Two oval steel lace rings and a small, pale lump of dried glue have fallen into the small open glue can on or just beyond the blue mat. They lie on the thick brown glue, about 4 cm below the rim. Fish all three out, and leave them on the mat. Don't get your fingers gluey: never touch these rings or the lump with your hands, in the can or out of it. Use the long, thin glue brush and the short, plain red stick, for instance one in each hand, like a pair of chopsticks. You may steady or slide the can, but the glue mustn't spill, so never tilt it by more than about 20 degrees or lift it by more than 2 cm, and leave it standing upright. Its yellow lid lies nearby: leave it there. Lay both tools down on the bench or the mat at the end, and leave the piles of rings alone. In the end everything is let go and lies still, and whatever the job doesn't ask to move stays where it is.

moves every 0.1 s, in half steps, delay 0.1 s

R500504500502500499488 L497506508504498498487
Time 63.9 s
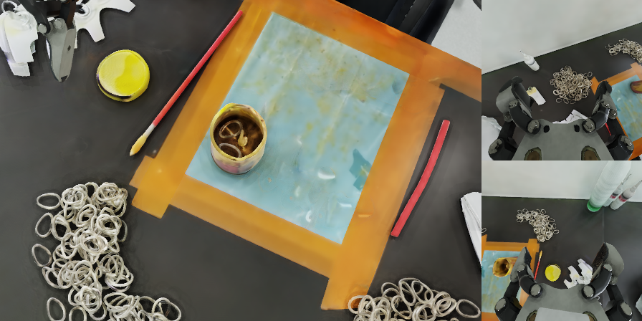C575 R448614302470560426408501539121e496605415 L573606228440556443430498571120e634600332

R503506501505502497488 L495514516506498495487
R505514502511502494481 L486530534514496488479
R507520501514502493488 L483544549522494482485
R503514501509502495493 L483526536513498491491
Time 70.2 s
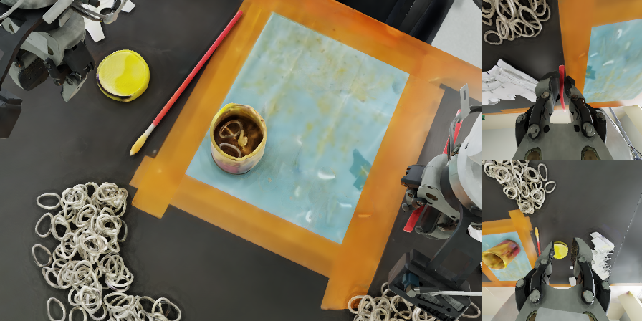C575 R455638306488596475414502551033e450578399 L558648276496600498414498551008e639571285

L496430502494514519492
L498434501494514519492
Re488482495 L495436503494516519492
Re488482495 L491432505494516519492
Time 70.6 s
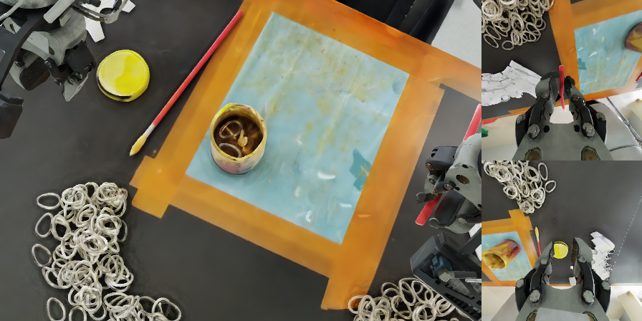C575 R456638307489596475414503552033e450578399 L557634277483598495421489561008e646565285

R496498500 L491436505494514519492
L489436506492516520492
L488432506492516520492
L488434506494514519492
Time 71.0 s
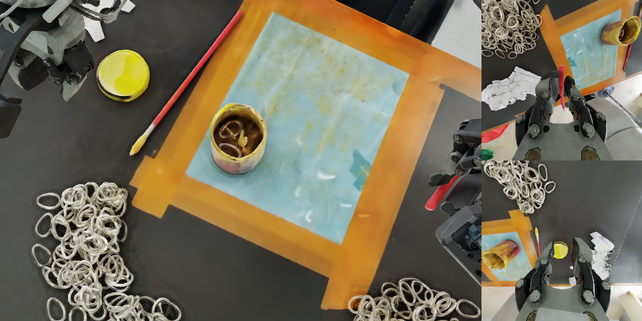C575 R455638307488596475414503551033e449576399 L554621278468595493431482570008e653560287

L486434507493516522492
L484432508492520524492
Re491486496 L489448506493514517492
Re491486496 L488466504492514520492
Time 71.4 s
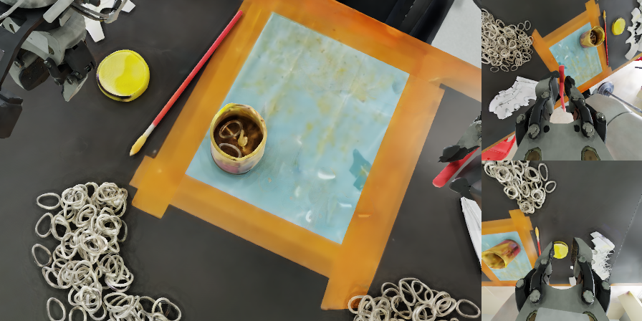C575 R455638306489596475414503551033e448575399 L551608279454588493443476579008e659554289

L480474510491522525492
L483488511491524527492
L482498514491522527492
L486506512491520527492
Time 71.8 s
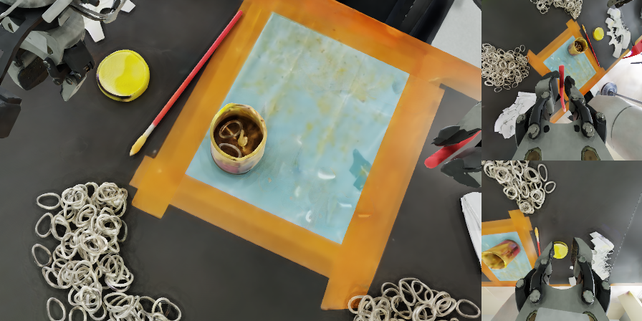C575 R455638307488596475414503551033e448574399 L546604281435576497463472589008e664550293

L485506510491522527492
L487508509492522524492
L486508507493522526492
R504500500502500499500 L484508508491522527492
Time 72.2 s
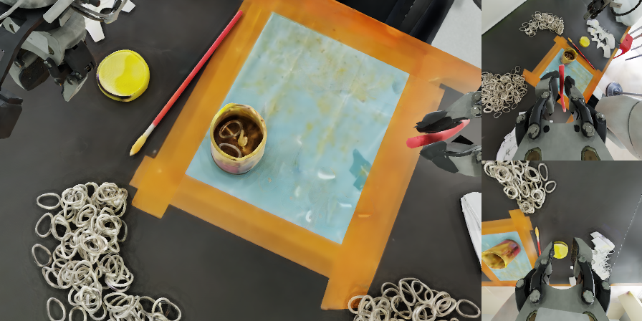C575 R455638307488596475414503551033e447574398 L542603284421560505485473595008e667549295

R509500500504500498500e494490489 L486508507491522525492
R530500500509502495500e496490475 L481506512493522526492
R544500498512502494500 L480506510494522528492
R563500495516502492500 L480506510492522529492
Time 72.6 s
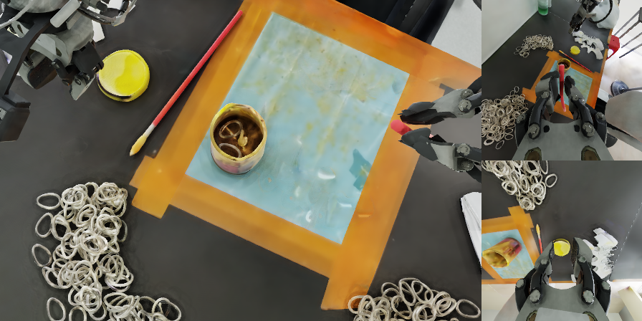C575 R460638307491598481415502553033e447573394 L538603286411544516507480598008e666553296

R570500495518502491500 L481506507491522527492
R574508495517502489500 L481504507493522526492
R568514496516502492500 L482504505493520526492e475554508
R546512497511500494500e517514468 L487502500496510518492e481538507
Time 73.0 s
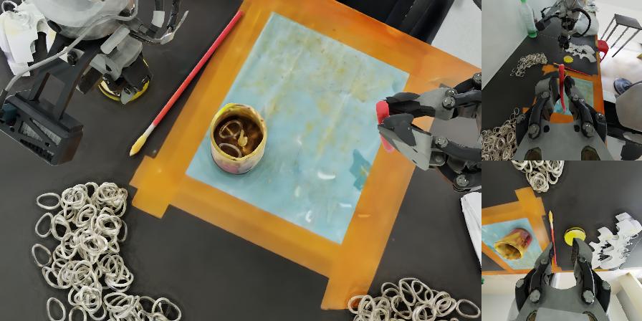C575 R474640307497600494417501556033e450574385 L534604288408527529528490596008e662561296

R534520496506500495500 L489502501497508515492
R527528500507502496500 L489500506495514516492
R530528502509502495500 L486502503497514515492
R521518501505502497500 L490500498497508511492
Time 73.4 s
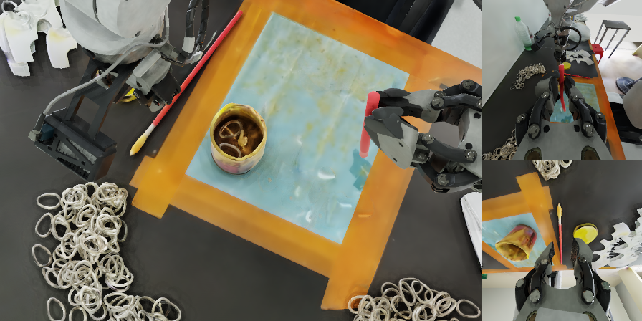C575 R479644306500600499417501556033e453577381 L532604289409518536536497593008e658568297

R513516503 L488500502497510515492
R508518503 L485500506495516521492
R507516501 L486502503496512518492e468512481
R506508499 L488502499496510513492e474500475
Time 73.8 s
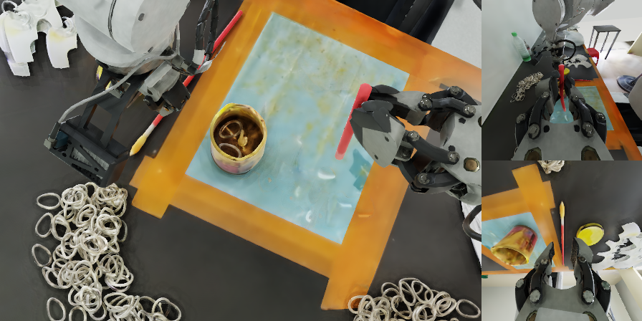C575 R481648307501600500417501556033e455579380 L529603290410507544544505590008e652573296

R504502498 L490506503493512513492
L488506502494512514492
L490506503498508510492
L493504499499506507492e480492479
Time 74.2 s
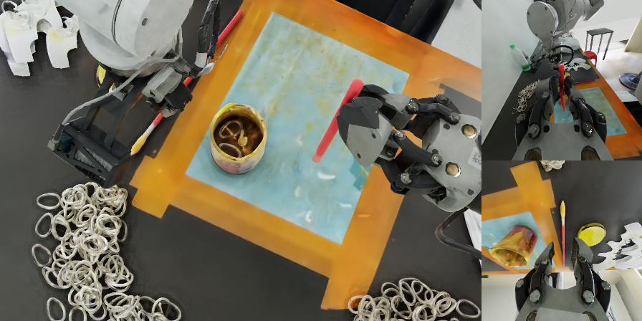C575 R481648307501600500417501556033e455580380 L527605291414502551550513585008e647574292

L494504501497506508492e480488474
L497506499497504504492
hold
hold
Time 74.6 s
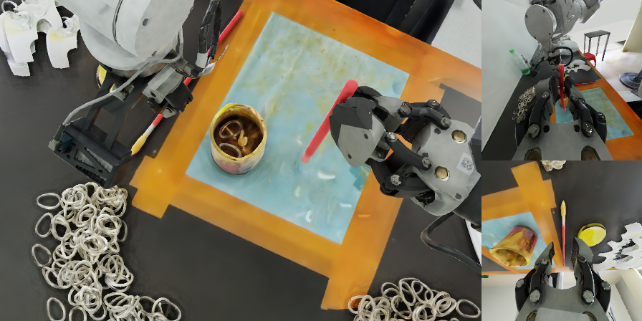C575 R481648306501600500417501556033e455580380 L526605291415499553552515584008e644573290

hold
R500510500
R500518500
R500538504
R501552502e506506495 Le498486488
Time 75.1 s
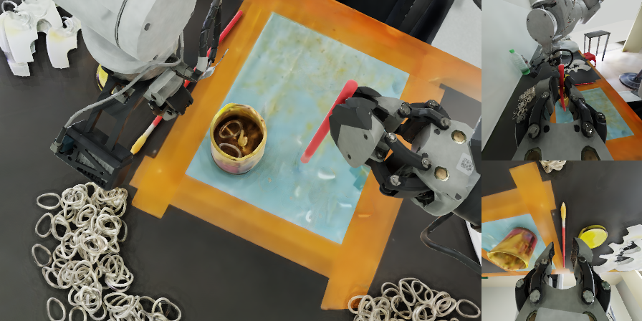C575 R481651306500600499417501556033e456581380 L526605291415499553552515584008e644573290

R503550505e505502493 Le499482485
R497538504
R499524503
R503516505
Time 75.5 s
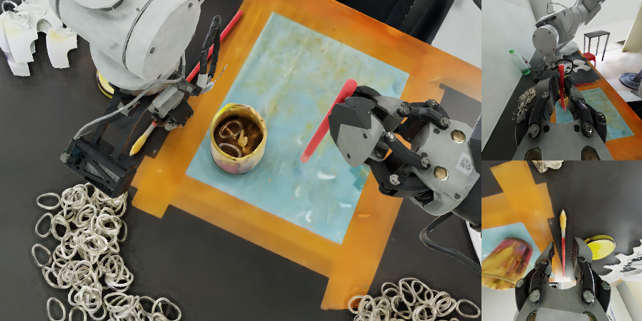C575 R481659306500600499418501557033e458582380 L526605291415499553552515584008e644572288

R501506502502500499475
R502502499502500499475 Le499488489
R500500500502500499485 Le497490490
hold
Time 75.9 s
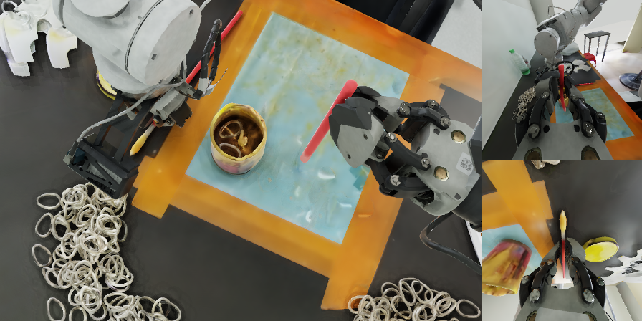C575 R481660306501600500418500557006e458583380 L526605291415499553552515584008e644571288

hold
hold
hold
R501500502500500500494
R501500502500500500494
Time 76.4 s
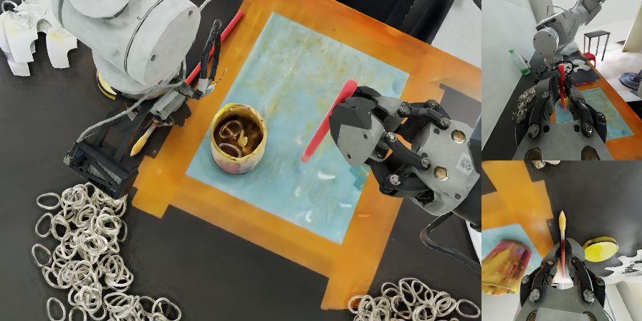C575 R481660306501600500418501557006e458583380 L526605291415499553552515584008e644570287

R500502500500500500495
R498502501500500500495
R498500501500500500495
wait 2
R500484500
R500466500e479474495
R498442496496496500495e469462500
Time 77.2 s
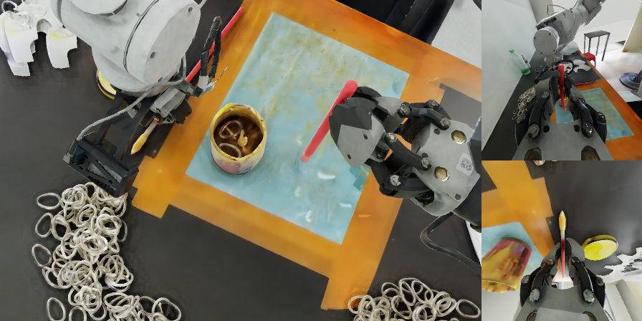C575 R482657307502600501418501557005e456581380 L526605291415499553552515584008e644570287

R495428494491492500495 Le496486488
R498440496490494498495 Le495484487
R498440496485492497495
R498430496480488497495
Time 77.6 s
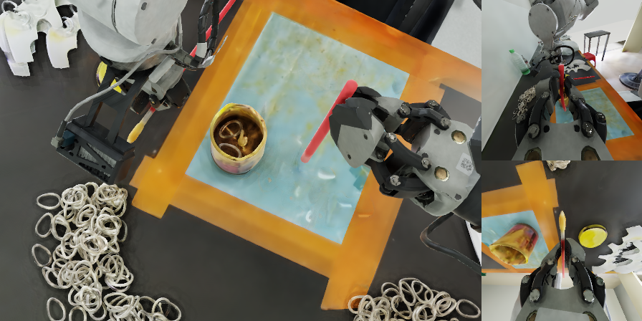C575 R482645307503600494415506552005e451575383 L526605291415499553552515584008e644569286

R497434495480486497495e472470533
R503434494479486495495e474470532
R503428492478484496495
R504432491479486495495
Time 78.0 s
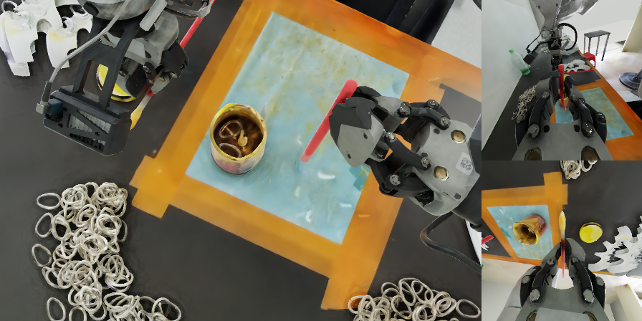C575 R482632306508598480410516541005e446570390 L526605291415499553552515584008e644568286

R505432488479486495495
R508430489478484496495 Le497488490
R508434489478486496495 Le496486488
R509434491479486495495
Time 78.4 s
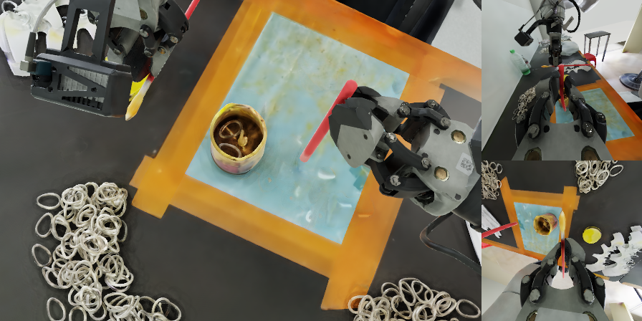C575 R484618304515593467407525528005e444567396 L526605291415499553552515584008e643567285

R509430491478486496495
R506434490478488496495
R508436489479486495495
R510430488478484496495
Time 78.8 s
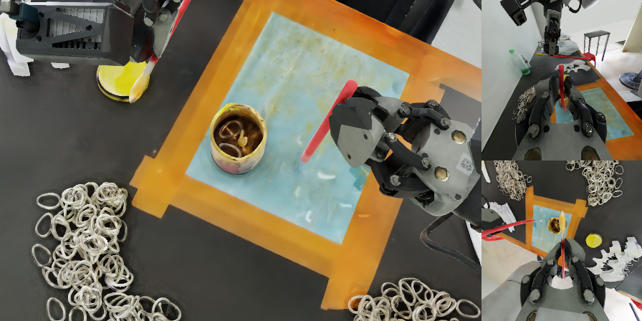C575 R487605302523587456406532514005e443565401 L526605291415499553552515584008e643567284

R506436490479486495495
R509446491477484494495
R511450487472482494495
R514470488469480493495
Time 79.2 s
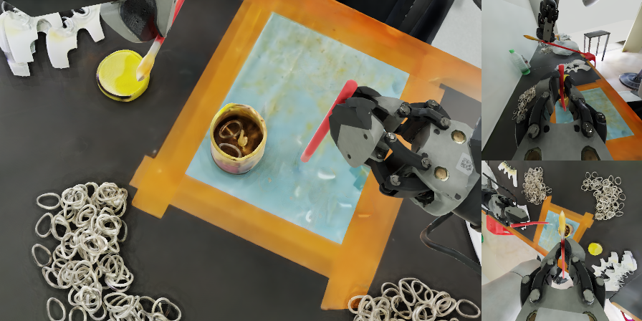C575 R489593299533576444407536495005e442563406 L526605291415499553552515584008e643566284

R512488489469480492495 Le496490493
R512502492471480492495 Le495490491
R511504490471480492495
R511504490471480492495
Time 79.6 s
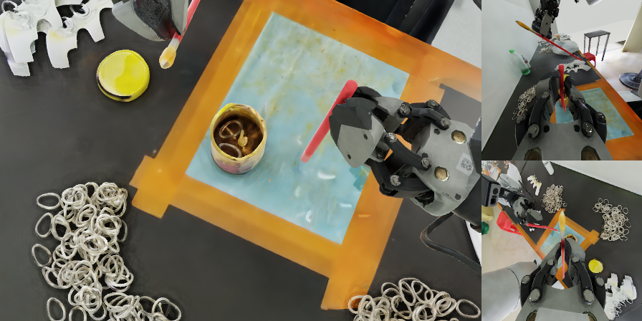C575 R493591297547559435412537471005e443563413 L526605291415499553552515584008e643565283

R511504490473480491495
R510504488473480491495
R511504487471480492495
R514504488471480492495 L493498504
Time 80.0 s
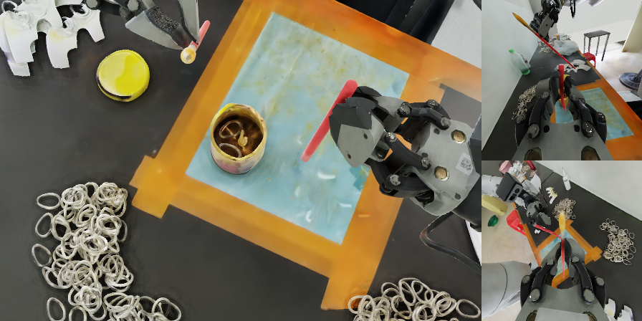C575 R496590294560542432420533449005e444566415 L526605291415499553552515584008e642566283

R514504488471480492495 L484500508
R513504486471480492495 L468500521
R513504486473478491495 L458498528
R512504489473480491495 L456496532
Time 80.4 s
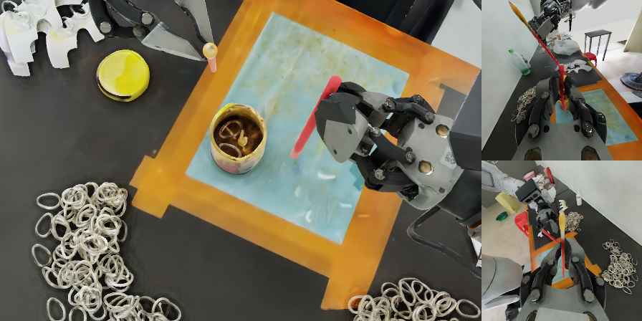C575 R499590292573523436432524431005e447571412 L521606294415500553552515584008e640567283

R510504488476484492495 L461498529499502498492
R508504489483488493495 L469498523
R506502490487490496495 L473496518
R504502491487492496495 L477498516
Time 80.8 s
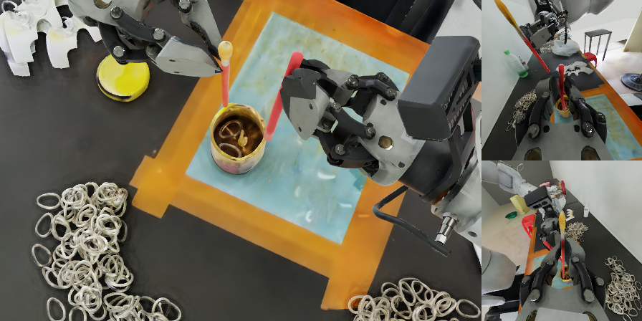C575 R502591291581511442441516421005e450577407 L515606298415501553553515584008e637569283

R503502492489494497495 L481498516
R502504495492494497495e499500485 L484498513
R503502496492496497495e495494487 L486498512
R503504496494496501495 L489498510
